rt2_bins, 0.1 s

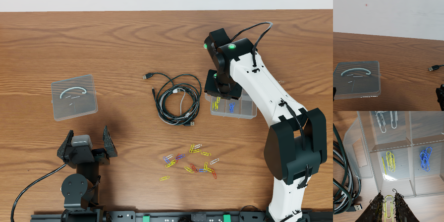R 378 -105 97, 2 0 -100, -25 -97 -1, 7. L 240 270 166, 99 11 -13, 12 -99 2, 86. Camera 41 30 897, 34 3 -94, 1 -100 -3

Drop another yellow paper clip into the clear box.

0 130 128 127 128 128 133 255 128 128 128 128 128 128 2
